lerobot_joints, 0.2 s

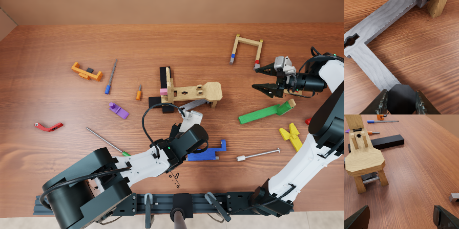R joints -25 129 94 -72 -68 -109, 410 -271 122, 30 88 -36, 95 -32 0, 63. L joints -58 99 39 9 -20 -28, 254 -39 37, 60 -31 -74, -40 -92 6, 27. Camera 62 30 787, 31 0 -95, -1 -100 0
{"right_j1.pos": -25.1, "right_j2.pos": 128.8, "right_j3.pos": 93.5, "right_j4.pos": -72.2, "right_j5.pos": -68.0, "right_j6.pos": -109.1, "right_grip.pos": 67, "left_j1.pos": -57.8, "left_j2.pos": 99.1, "left_j3.pos": 38.7, "left_j4.pos": 8.8, "left_j5.pos": -19.5, "left_j6.pos": -27.9, "left_grip.pos": 29}

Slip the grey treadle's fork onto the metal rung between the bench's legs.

{"right_j1.pos": -25.1, "right_j2.pos": 128.8, "right_j3.pos": 93.5, "right_j4.pos": -72.2, "right_j5.pos": -68.0, "right_j6.pos": -109.1, "right_grip.pos": 67, "left_j1.pos": -54.4, "left_j2.pos": 97.7, "left_j3.pos": 37.1, "left_j4.pos": 10.8, "left_j5.pos": -14.5, "left_j6.pos": -21.5, "left_grip.pos": 17}
